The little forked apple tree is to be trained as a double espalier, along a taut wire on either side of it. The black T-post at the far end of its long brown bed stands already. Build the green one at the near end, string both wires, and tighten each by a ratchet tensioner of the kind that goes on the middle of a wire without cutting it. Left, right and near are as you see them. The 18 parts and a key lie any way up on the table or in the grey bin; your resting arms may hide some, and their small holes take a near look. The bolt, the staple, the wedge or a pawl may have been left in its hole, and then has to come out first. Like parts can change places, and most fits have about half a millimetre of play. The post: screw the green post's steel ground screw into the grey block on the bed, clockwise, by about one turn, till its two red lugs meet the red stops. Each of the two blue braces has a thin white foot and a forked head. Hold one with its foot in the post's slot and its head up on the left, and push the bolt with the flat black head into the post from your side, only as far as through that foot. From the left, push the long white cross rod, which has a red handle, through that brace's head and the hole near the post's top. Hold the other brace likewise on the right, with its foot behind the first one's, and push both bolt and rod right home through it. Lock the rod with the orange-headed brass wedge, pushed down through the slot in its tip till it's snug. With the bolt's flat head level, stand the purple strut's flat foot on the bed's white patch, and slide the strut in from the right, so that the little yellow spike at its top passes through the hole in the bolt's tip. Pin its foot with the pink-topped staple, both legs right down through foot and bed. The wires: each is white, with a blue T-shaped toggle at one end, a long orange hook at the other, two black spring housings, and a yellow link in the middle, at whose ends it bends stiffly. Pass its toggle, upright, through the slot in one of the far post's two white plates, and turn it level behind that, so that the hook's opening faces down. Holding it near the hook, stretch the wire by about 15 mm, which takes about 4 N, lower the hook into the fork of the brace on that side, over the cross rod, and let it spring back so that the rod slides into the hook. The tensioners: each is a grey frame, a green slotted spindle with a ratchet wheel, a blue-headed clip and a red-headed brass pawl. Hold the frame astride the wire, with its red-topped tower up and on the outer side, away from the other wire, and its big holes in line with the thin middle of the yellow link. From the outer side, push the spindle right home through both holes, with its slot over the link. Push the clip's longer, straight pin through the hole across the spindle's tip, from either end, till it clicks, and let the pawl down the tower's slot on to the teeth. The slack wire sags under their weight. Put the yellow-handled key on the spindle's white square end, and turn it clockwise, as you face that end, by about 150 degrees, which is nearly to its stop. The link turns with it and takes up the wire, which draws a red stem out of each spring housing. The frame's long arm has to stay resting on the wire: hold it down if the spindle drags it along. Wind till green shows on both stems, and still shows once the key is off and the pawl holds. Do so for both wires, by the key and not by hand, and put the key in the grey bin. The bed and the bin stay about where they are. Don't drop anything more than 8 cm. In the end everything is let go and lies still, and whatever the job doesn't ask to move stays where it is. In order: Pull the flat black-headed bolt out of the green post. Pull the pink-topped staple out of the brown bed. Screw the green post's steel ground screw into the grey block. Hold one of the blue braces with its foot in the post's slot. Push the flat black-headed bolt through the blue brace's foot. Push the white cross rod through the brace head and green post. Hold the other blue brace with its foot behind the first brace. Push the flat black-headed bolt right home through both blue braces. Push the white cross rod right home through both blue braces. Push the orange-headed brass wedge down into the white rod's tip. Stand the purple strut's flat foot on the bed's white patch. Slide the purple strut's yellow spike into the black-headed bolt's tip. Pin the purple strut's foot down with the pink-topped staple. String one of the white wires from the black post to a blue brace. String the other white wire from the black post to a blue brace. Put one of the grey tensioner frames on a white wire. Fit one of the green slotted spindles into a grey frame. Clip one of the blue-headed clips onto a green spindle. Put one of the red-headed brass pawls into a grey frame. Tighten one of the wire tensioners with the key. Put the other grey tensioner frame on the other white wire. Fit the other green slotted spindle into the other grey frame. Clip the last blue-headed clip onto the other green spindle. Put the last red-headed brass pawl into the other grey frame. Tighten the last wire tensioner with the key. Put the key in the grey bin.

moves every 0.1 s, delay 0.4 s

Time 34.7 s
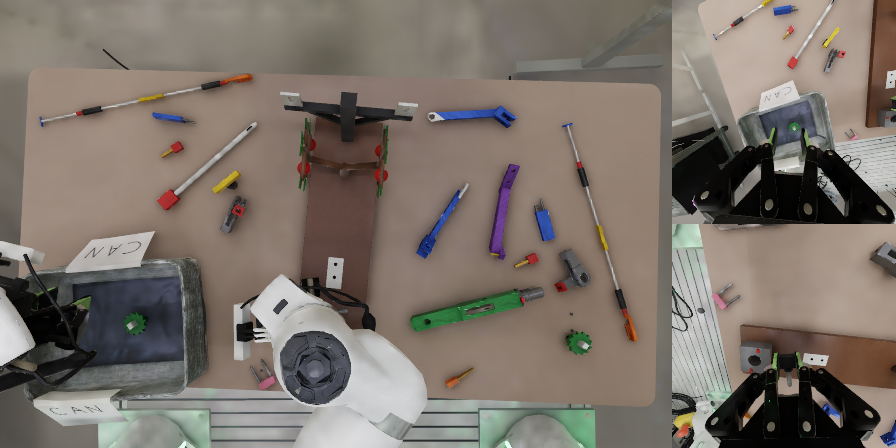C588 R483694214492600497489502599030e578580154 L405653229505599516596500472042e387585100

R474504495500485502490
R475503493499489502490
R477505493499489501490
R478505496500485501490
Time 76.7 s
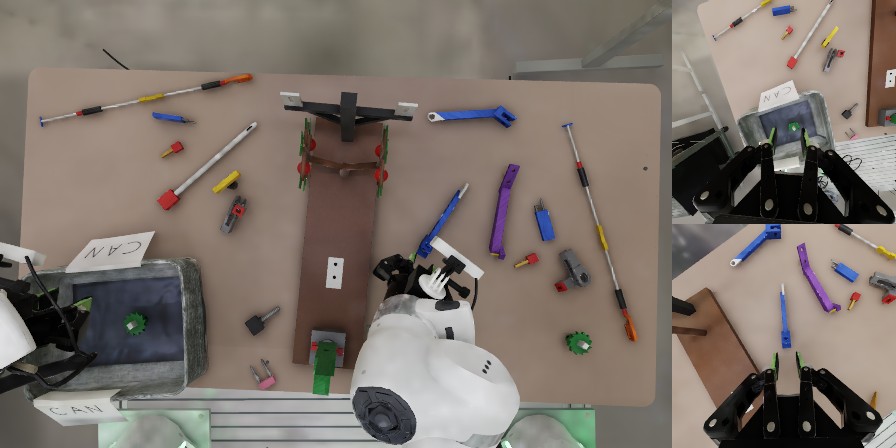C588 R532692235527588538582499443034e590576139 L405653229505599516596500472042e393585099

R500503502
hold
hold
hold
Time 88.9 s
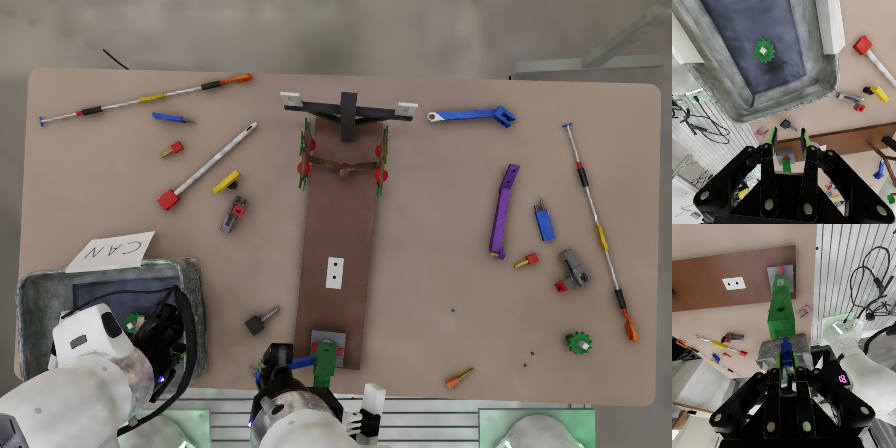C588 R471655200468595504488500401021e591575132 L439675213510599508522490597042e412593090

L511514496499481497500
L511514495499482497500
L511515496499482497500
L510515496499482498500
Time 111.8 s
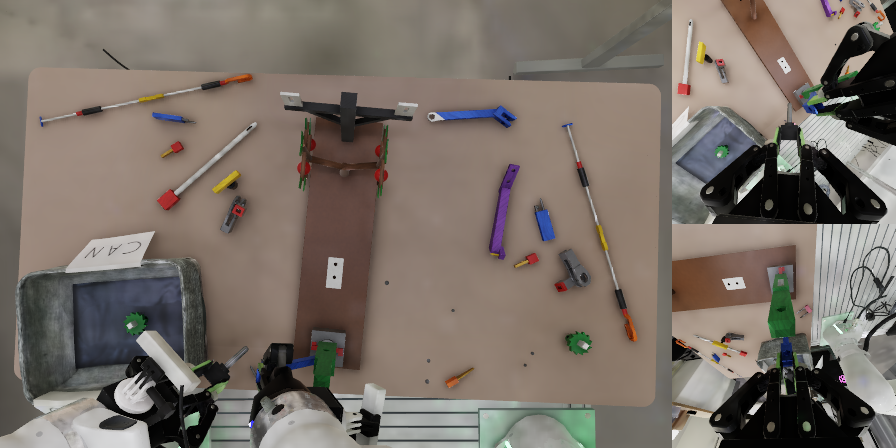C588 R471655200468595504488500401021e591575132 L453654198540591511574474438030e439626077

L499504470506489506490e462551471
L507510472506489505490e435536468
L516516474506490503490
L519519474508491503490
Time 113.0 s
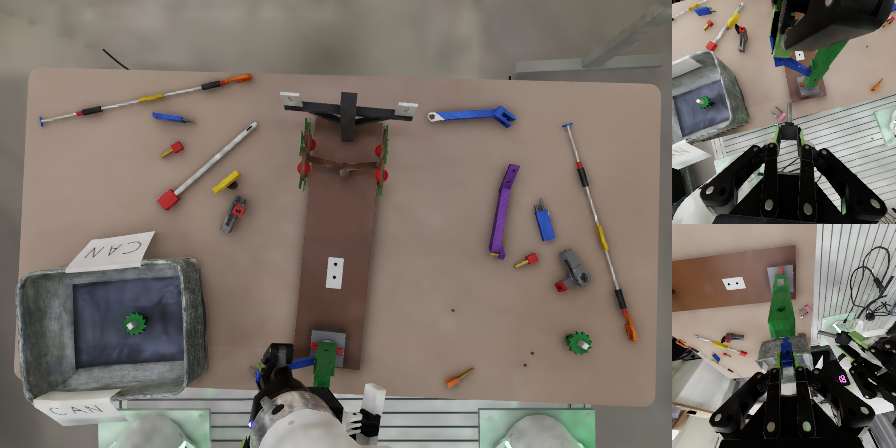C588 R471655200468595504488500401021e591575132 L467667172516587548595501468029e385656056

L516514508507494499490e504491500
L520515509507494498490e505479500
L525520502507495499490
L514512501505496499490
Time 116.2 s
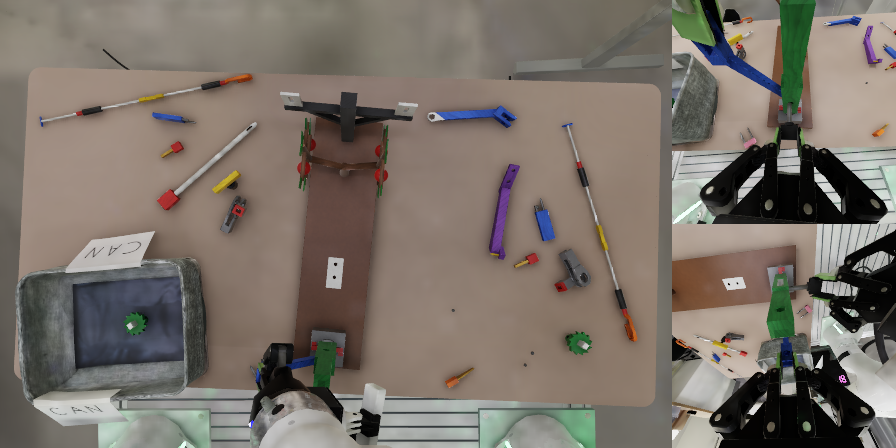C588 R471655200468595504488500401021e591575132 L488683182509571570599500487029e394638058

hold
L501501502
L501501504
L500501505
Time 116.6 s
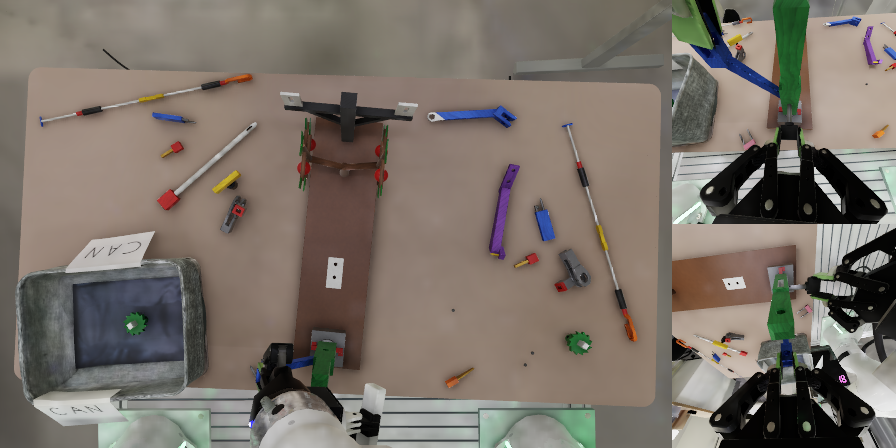C588 R471655200468595504488500401021e591575132 L489683183510571570599500487029e395637058

L500501506
L501501503
hold
hold
hold
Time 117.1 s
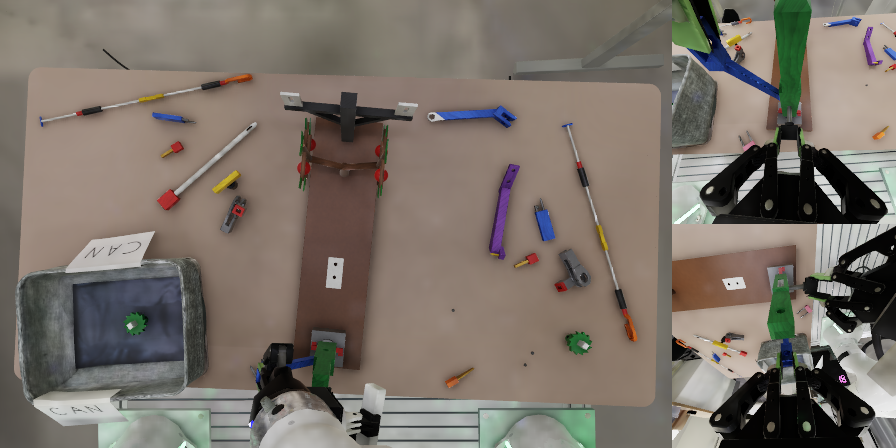C588 R471655200468595504488500401021e591575132 L489683184510571570599500487029e396637058

hold
L500501500500500500514
L500501500500500500513
L500501500500500500513
L500500500500500500507
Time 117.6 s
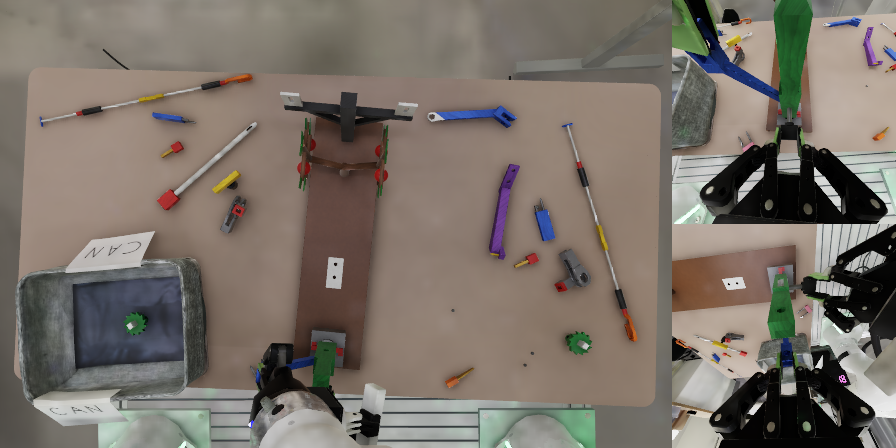C588 R471655200468595504488500401021e591575132 L489683185510571570599500487029e397637058

hold
hold
hold
hold
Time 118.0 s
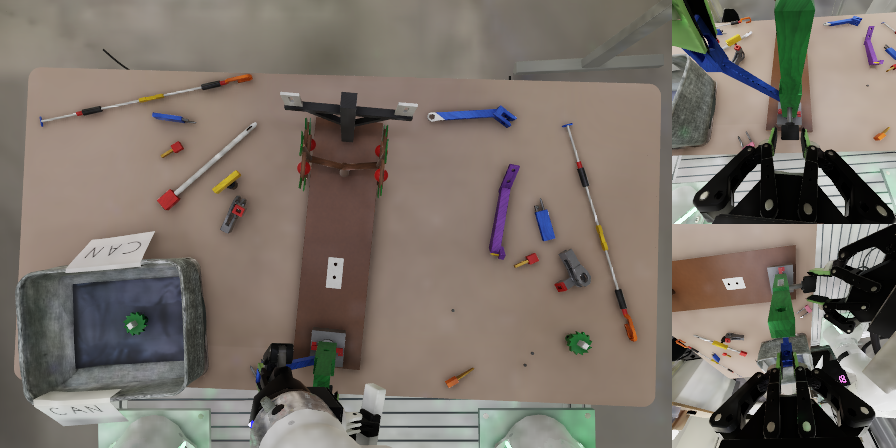C588 R471655200468595504488500401021e591575132 L489684185509571569599500487043e396637058

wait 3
L499495496
L499491492
L497487487
L497486486
L496487489501499500481
L495489493500499500481
L484487499498496502484e491495501
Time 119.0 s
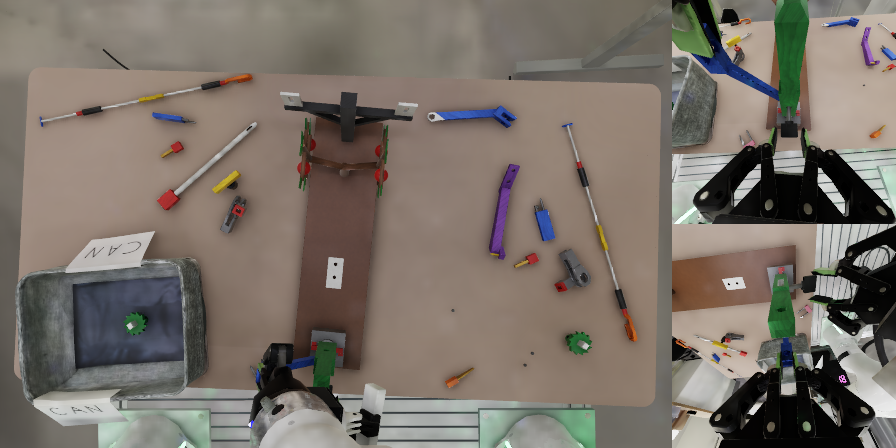C588 R471655200468595504488500401021e591575132 L489681182510571569599499486043e394637058

L473483502497493503493e492491502
L467480505496492503500
L468483505496493503500
L468484508496493504500
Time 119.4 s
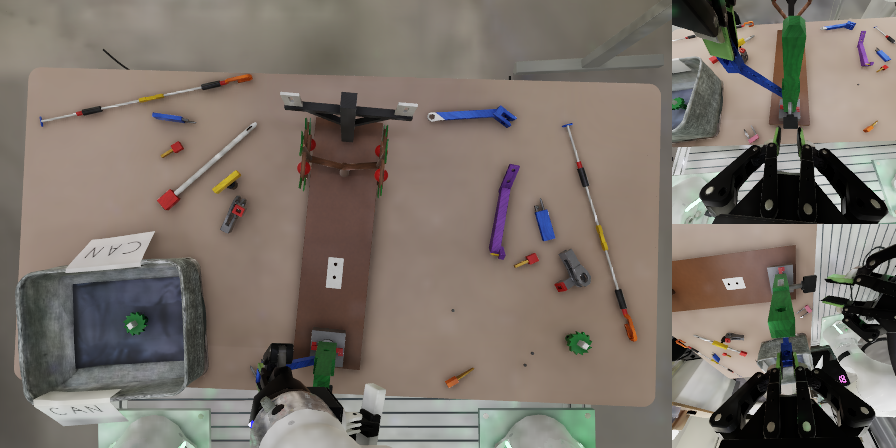C588 R471655200468595504488500401021e591575132 L486676179508572569599500488023e389639058

L481489505498496503500e499494502
L481489506498496502500e498491503
L475488506497494502500
L466483508496493502500
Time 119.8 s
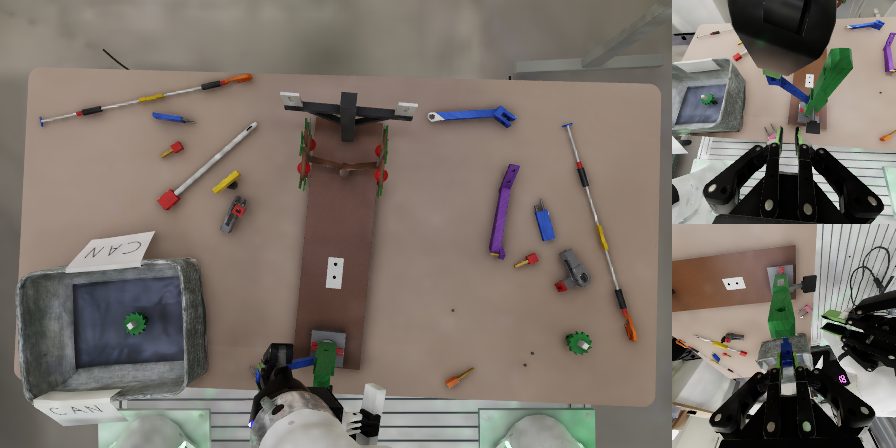C588 R471655200468595504488500401021e591575132 L472668182497576565600505499023e387635059

L480488505498496502500
L480489505499496502500e499495501
L475487506498495503500e499493502
L467482509497494502500
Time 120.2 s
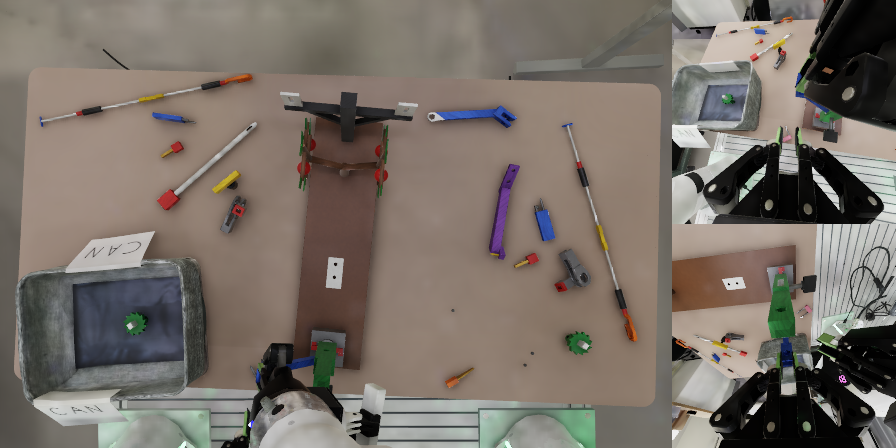C588 R471655200468595504488500401021e591575132 L462663185490579561600507506023e388633059

L480489506498497501500
L480492509499497502500
L475492511499497502500e503493502
L466488516498496502500e505490503
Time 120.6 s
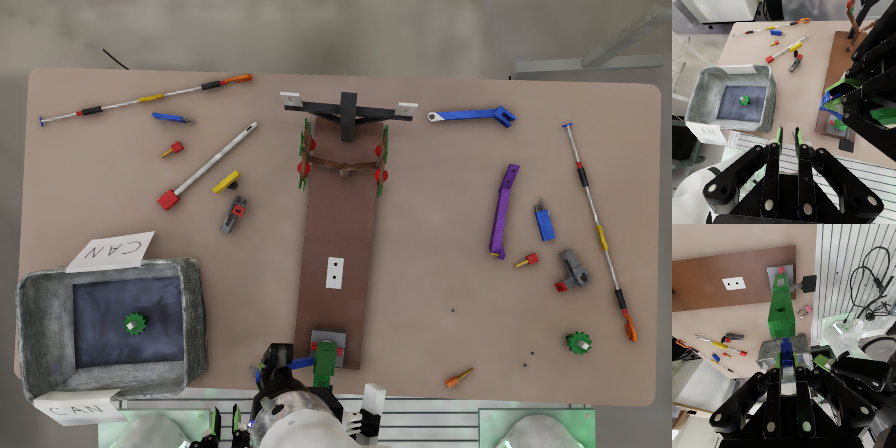C588 R471655200468595504488500401021e591575132 L453658188485580558599510512023e388632060

L480492509
L484498513499498501500
L481501520499498501500
L473502529499497501500
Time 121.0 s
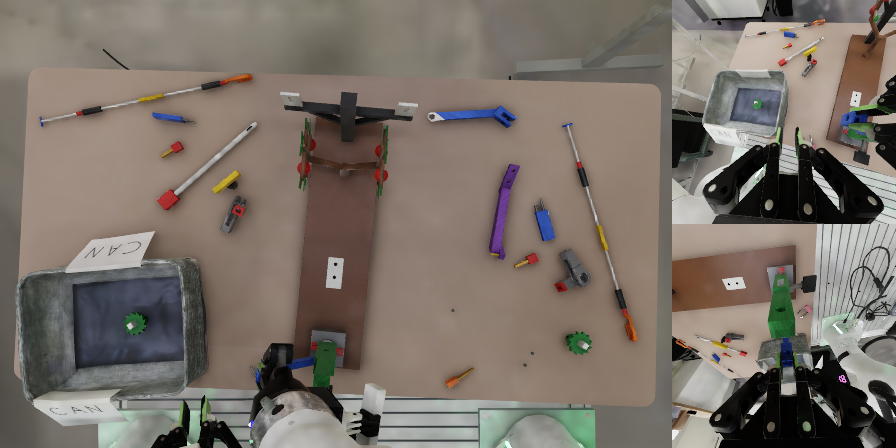C588 R471655200468595504488500401021e591575132 L443654193480581555598513516023e390630060

L484501519
L491505518498502500500
L491510521496504500500
L487514530495503499500
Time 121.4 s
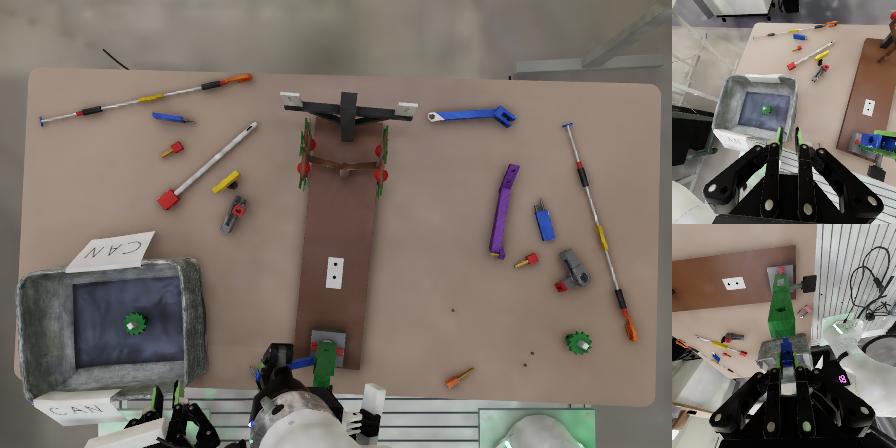C588 R471655200468595504488500401021e591575132 L435655201478582553597514519023e393625062

L489513529492507497500
L495511523490512495500
L496513522488514492500
L496514525489514493500
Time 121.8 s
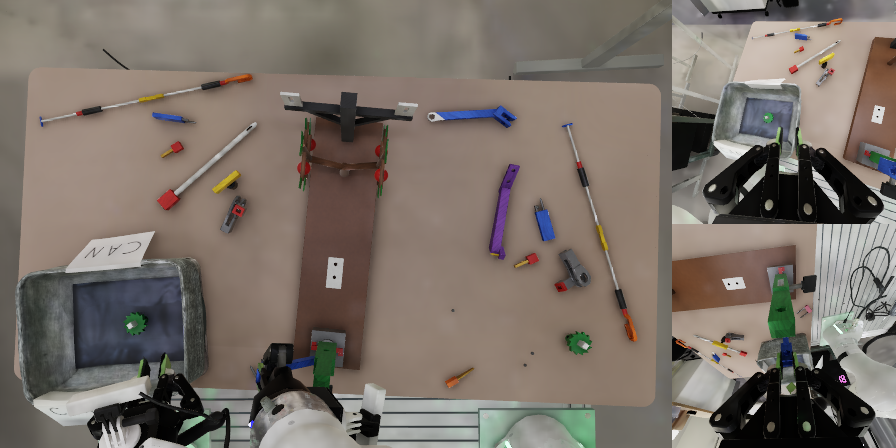C588 R471655200468595504488500401021e591575132 L430659212481585548598515513023e398614069

L496514527491515493500
L495514527493515492500
L494516528495516490500
L495517530497516490500
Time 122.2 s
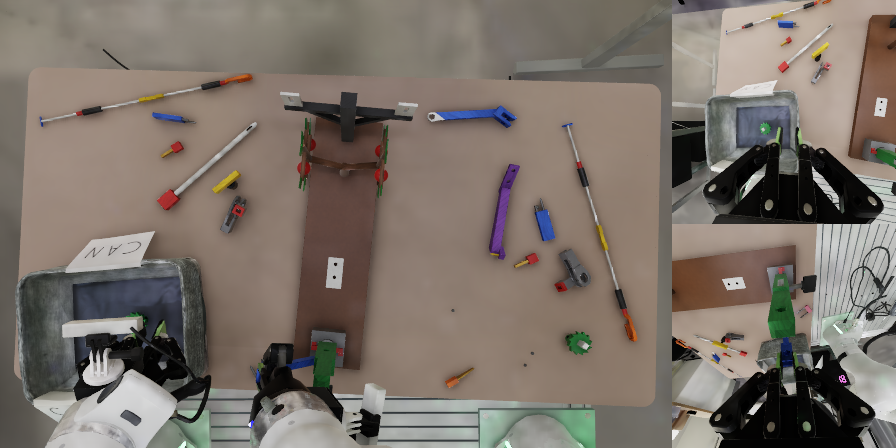C588 R471655200468595504488500401021e591575132 L428665220495593537599508494023e398599080

L499509519499509494500
L498509519500509495500
L498510522502513494500
L495513523501510493500
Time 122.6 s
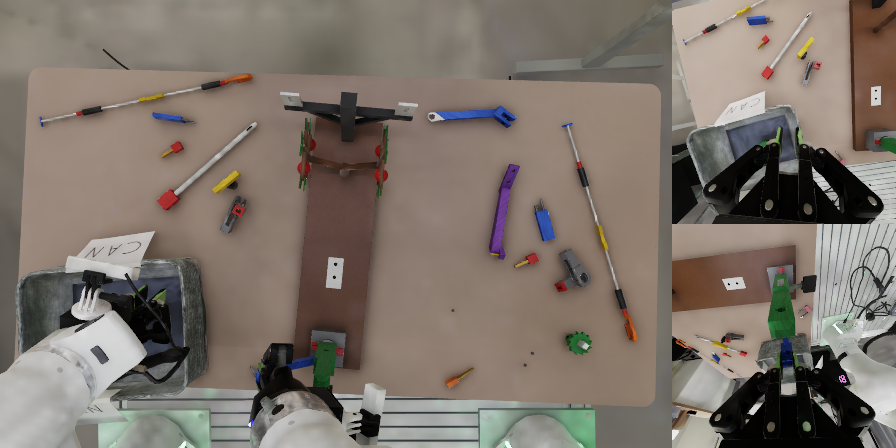C588 R471655200468595504488500401021e591575132 L426672232514595528595495471023e394586097

L494515525502509494500
L499511525504512495500
L496513526504511494500
L493517529505510497500
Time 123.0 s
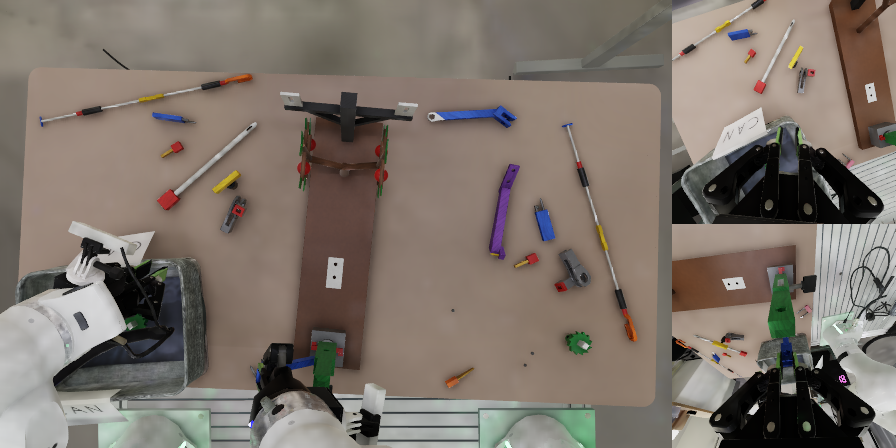C588 R471655200468595504488500401021e591575132 L423678240525593526590487458024e390580111

L497514529507511498500
L497515530507510498500
L493518531506510500500
L496515529506510502500
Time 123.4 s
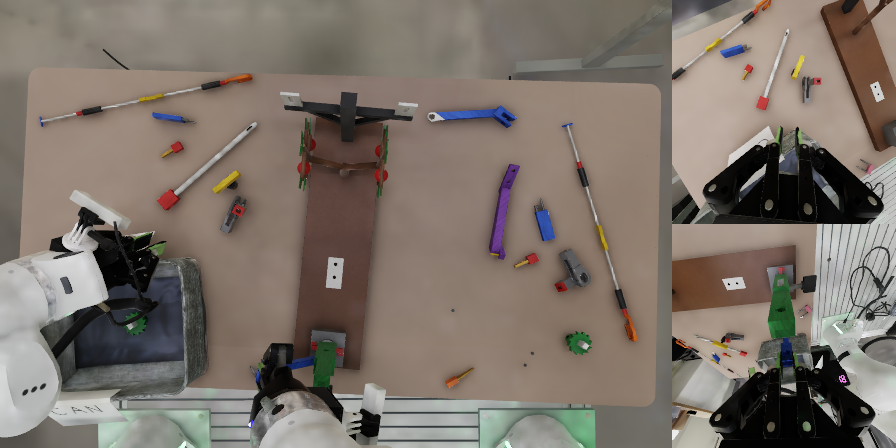C588 R471655200468595504488500401021e591575132 L422683251534590526581486443024e388577127

L499513524506508502500
L499509516504504501500
L500508511503503501500
L501506511502503502500
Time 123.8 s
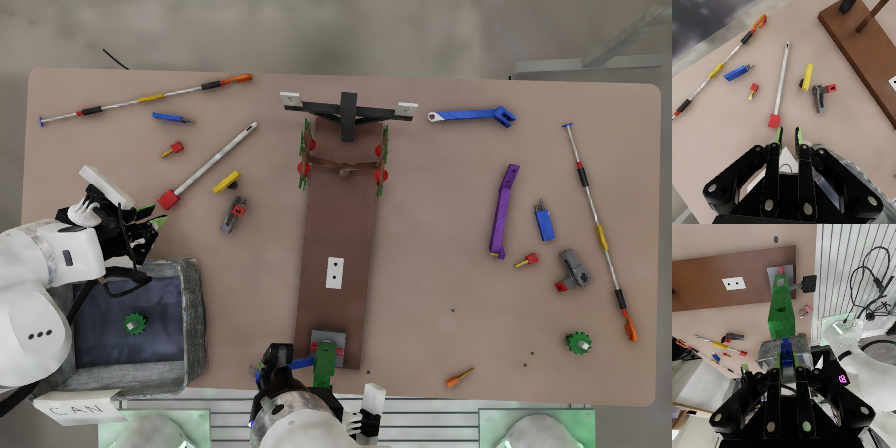C588 R471655200468595504488500401021e591575132 L420690262538588529571492430024e389576141

L501508511502502501500
L501507509502502501500
L501504507502502500500
L501502504
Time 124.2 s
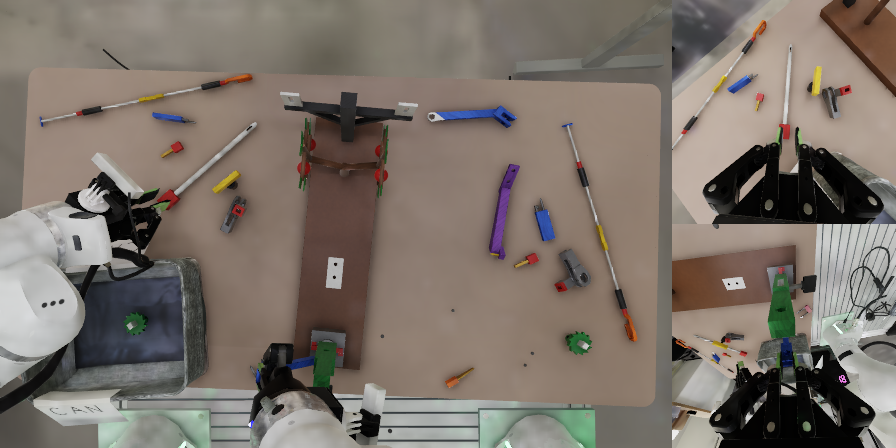C588 R471655200468595504488500401021e591575132 L420694268537588531567497426024e393577149

L502502504
L503504503
L504506504
L504505504
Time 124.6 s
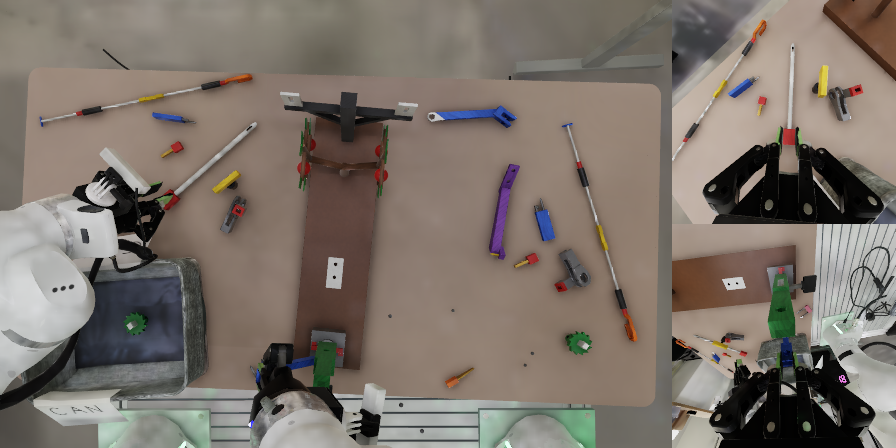C588 R471655200468595504488500401021e591575132 L420697270537587531565500424024e395577153

L503502503
L501499502
hold
hold
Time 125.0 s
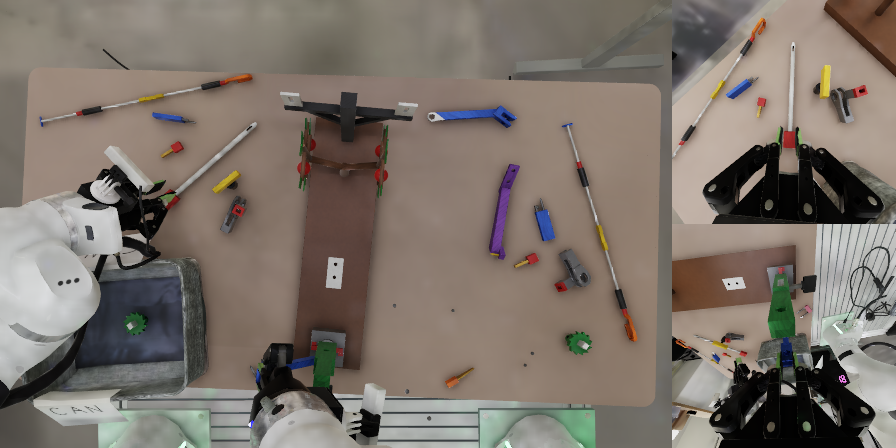C588 R471655200468595504488500401021e591575132 L421699271537588531565499424024e396578155

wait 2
L504506502
L508514504499501500500
L511521507
L510521510499500500500
L507514507
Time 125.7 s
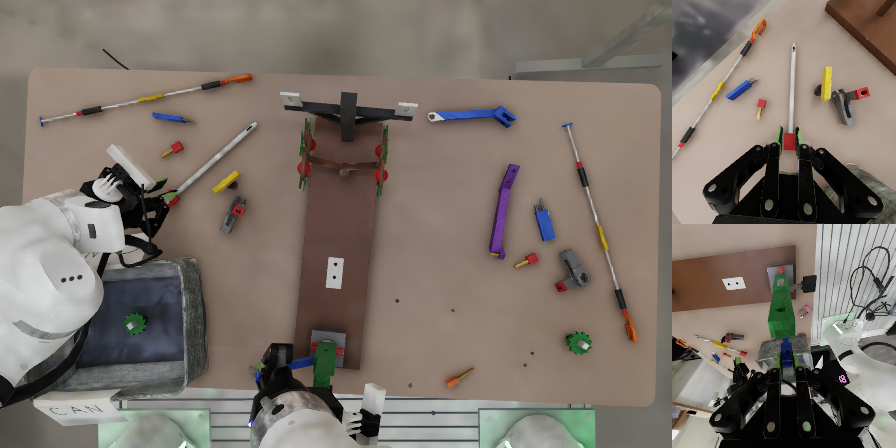C588 R471655200468595504488500401021e591575132 L421701272538587531565499424024e398579158

L503508504
L502502502501500499476
L501500501500500499476
L500500501500500500479
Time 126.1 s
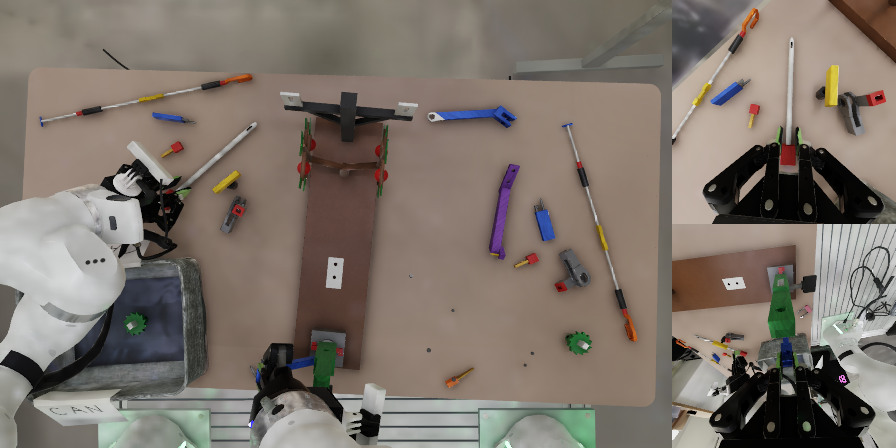C588 R471655200468595504488500401021e591575132 L425708274538588529564498423024e402580163

L500500500500500500488
L500500500500500500491
L500500500500500500491
L500500500500500500491
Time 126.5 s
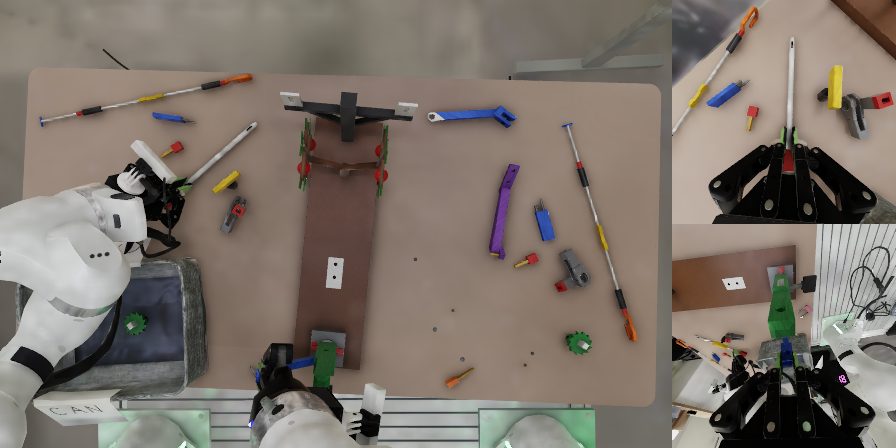C588 R471655200468595504488500401021e591575132 L425708275538587530564498423009e403581165

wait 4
L500495500
L500490500
L500483500
L500481498
L500481497
L500481497
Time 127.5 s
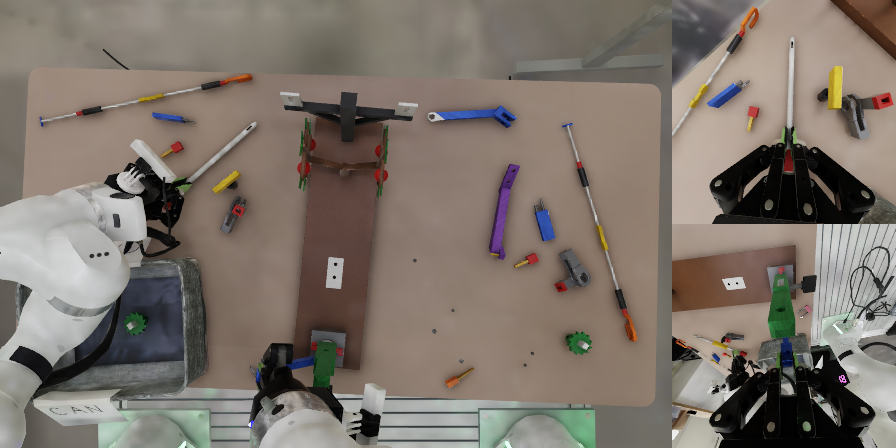C588 R471655200468595504488500401021e591575132 L425707275538587530564498423009e402580164

L500489498
L499497498
L499502498
hold
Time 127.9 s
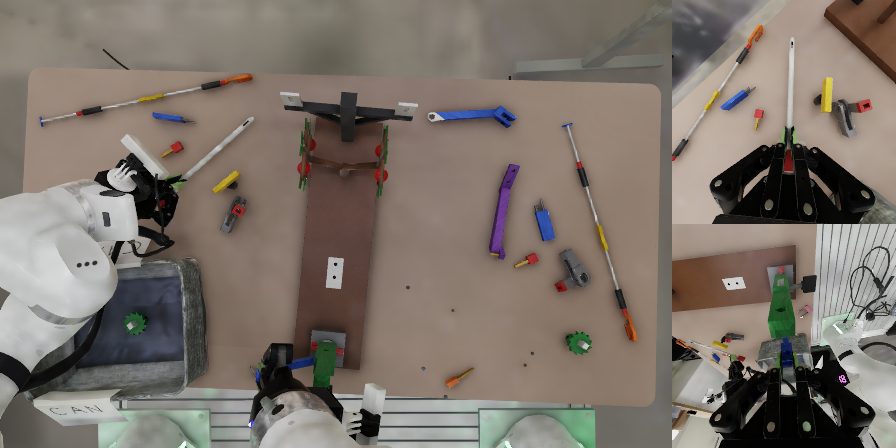C588 R471655200468595504488500401021e591575132 L426699275538587530564498423009e399579160

hold
hold
L500489491500505498491
L499479482500509496491
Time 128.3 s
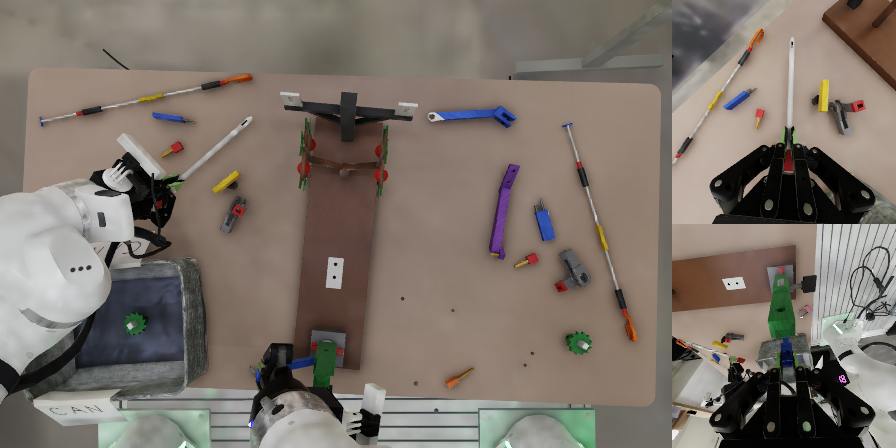C588 R471655200468595504488500401021e591575132 L425698275538587530564498423009e397578156

L495467470500513495491
L492464463500515495491
L494466457500516496491
L494469454501517497491
L494478458501514498491
L494483464501511499491
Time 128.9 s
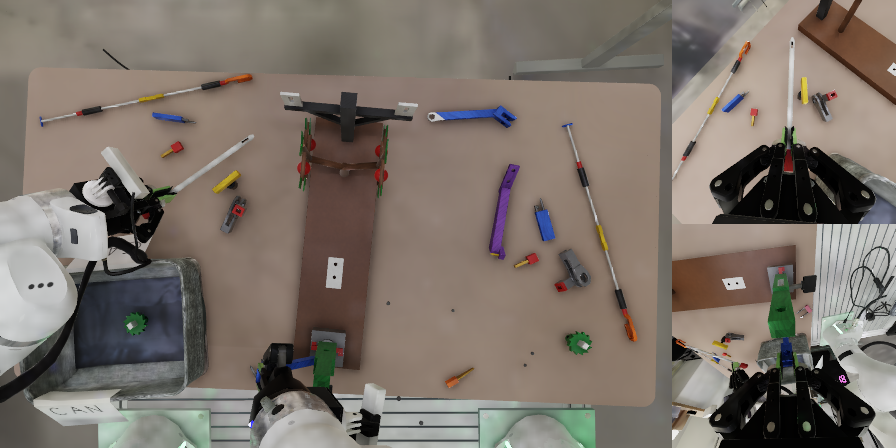C588 R471655200468595504488500401021e591575132 L424685262550584521547495412009e389577143

L495487468501511500491
L497492479500507500491
L496490479500506500491
L495490473501509502491
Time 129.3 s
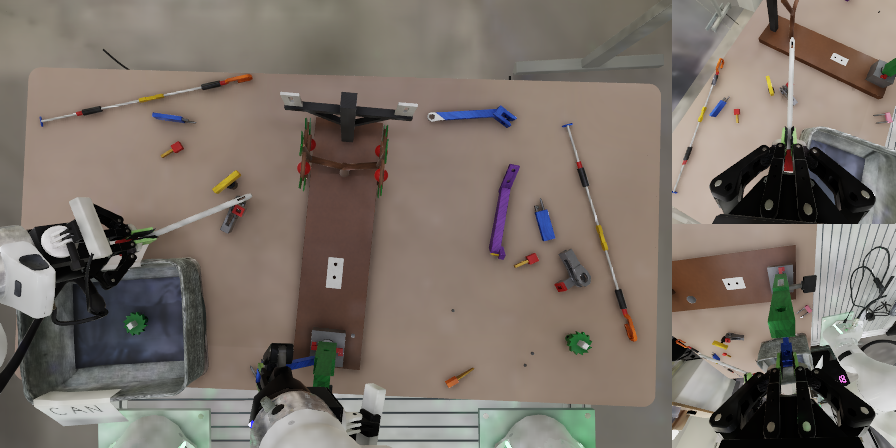C588 R471655200468595504488500401021e591575132 L421676248556582513530495405009e382577129

L495485464501511502491
L495489477501505501491
L496492479500505501491
L497491475500508503491
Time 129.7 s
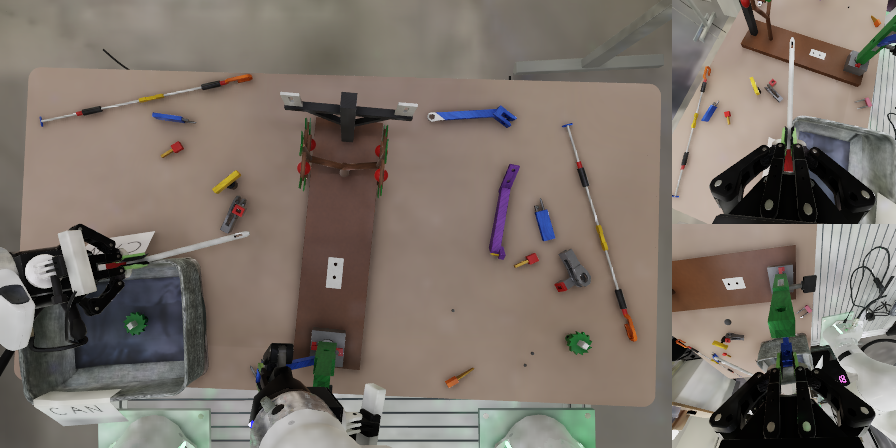C588 R471655200468595504488500401021e591575132 L420672238557582507517496402009e379579120

L495483466500510503491
L494488477501505502491
L495488474500507503491
L496484465500511505491
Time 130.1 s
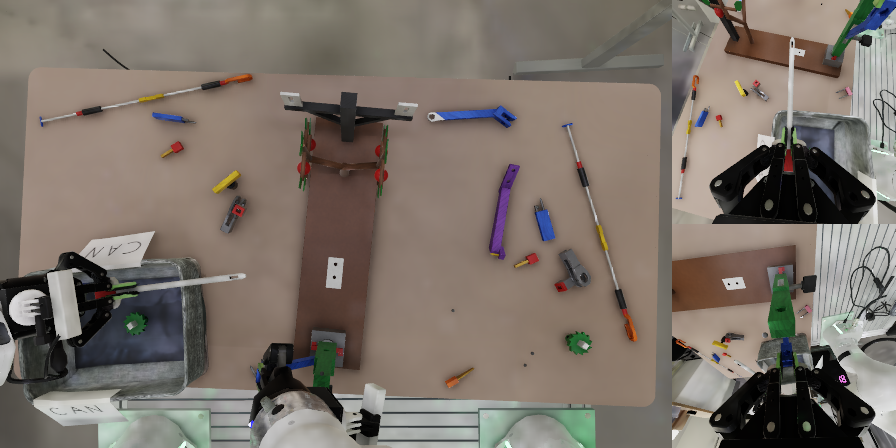C588 R471655200468595504488500401021e591575132 L418666226555583501504498400009e376583108

L499480467500509505491
L501487481501503502491
L505500492500502502491
L506500494
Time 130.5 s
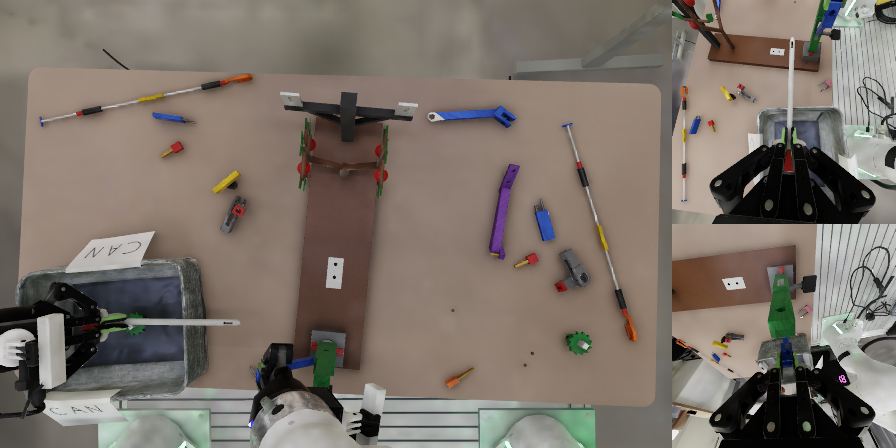C588 R471655200468595504488500401021e591575132 L417661215552585495492499400009e375587100

L504495495
L504497495
L506500497
L508501499
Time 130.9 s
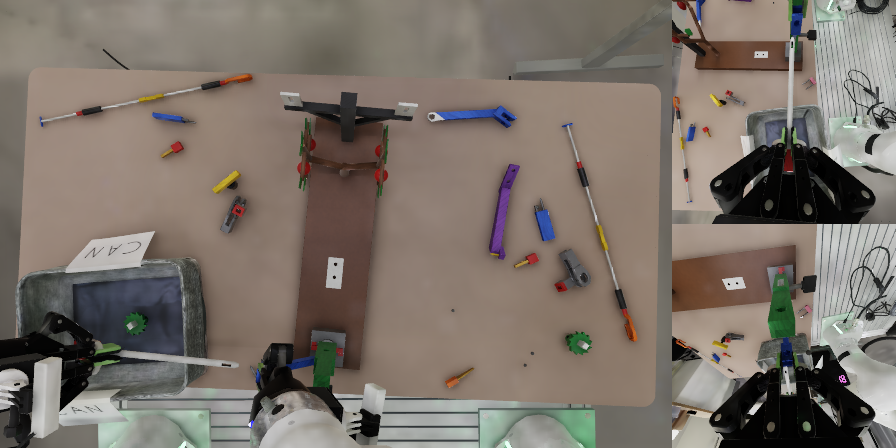C588 R471655200468595504488500401021e591575132 L418657209550586493488499401009e374591094

L507500500
L503500500
hold
hold
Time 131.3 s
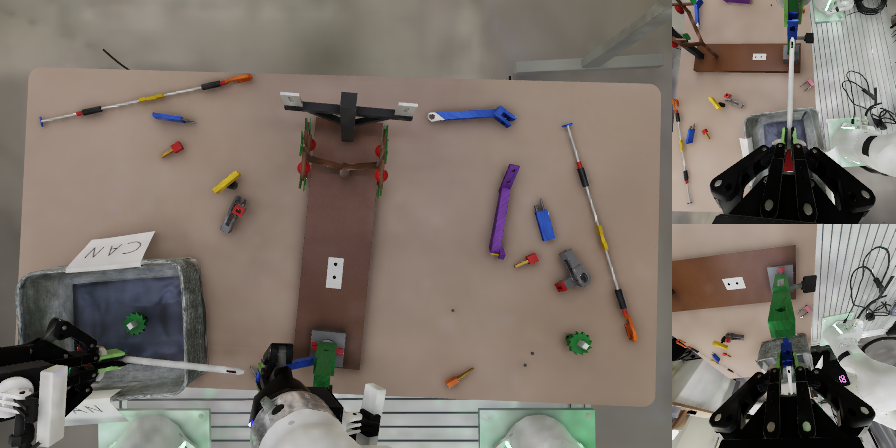C588 R471655200468595504488500401021e591575132 L420656208550586493488499401009e374592093

hold
L503501499
L506501499
L507501499
L506500499499500500491
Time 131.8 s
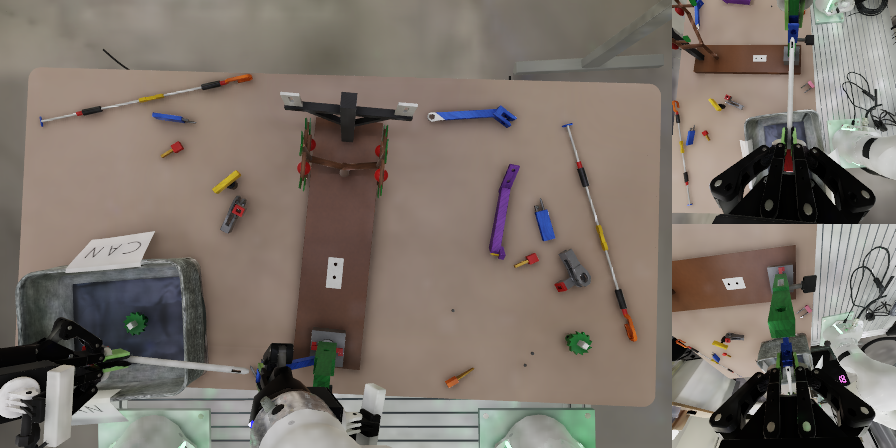C588 R471655200468595504488500401021e591575132 L421656208550586493488499401009e373592093

L504500499
L504499499
L504500500
L505500500
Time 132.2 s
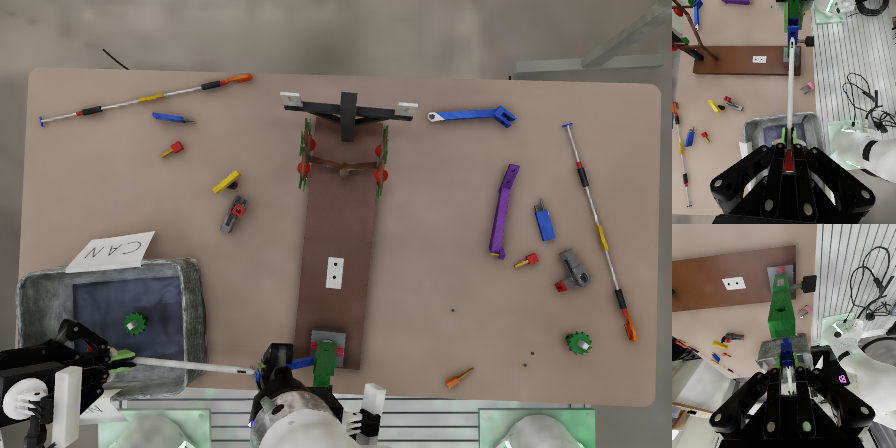C588 R471655200468595504488500401021e591575132 L423657207550587493488499401009e373592093

L506500500
L506500500
L504500500
hold
